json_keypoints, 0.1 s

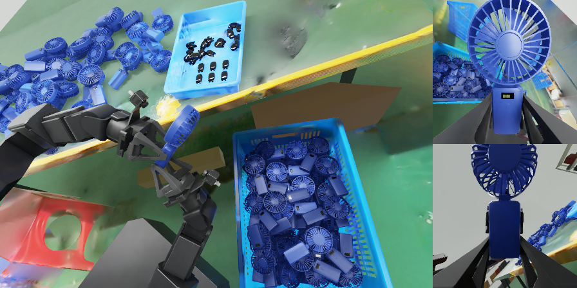R 458 -81 123, 25 67 69, 69 38 -62, 47. L 488 -93 148, 17 -90 -39, -67 -40 63, 47. Camera 454 -407 561, 21 46 -86, 56 -78 -28
{"right": {"points": [427.8, -162.3, 39.3, 434.9, -94.1, 143.3, 480.9, -68.6, 101.9]}, "left": {"points": [467.8, 15.3, 195.7, 465.4, -106.5, 169.5, 510.2, -79.8, 127.4]}}

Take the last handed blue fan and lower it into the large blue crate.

{"right": {"points": [427.8, -162.3, 39.3, 450.4, -85.5, 129.3, 465.4, -77.2, 115.9]}, "left": {"points": [467.8, 15.3, 195.7, 477.6, -99.2, 158.1, 498.0, -87.1, 138.8]}}
